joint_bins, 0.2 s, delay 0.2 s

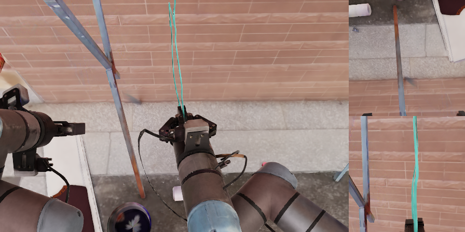R joints 133 -103 117 -167 -121 198, 393 56 1087, 90 15 -40, 14 -99 -4, 5. L joints 73 -126 112 -103 -83 -15, 376 361 1038, 48 -1 -88, 1 100 -1, 88. Camera 82 73 1631, 49 0 -87, 1 -100 0

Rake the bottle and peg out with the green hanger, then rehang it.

128 128 128 128 128 128 0 128 128 128 128 128 128 255
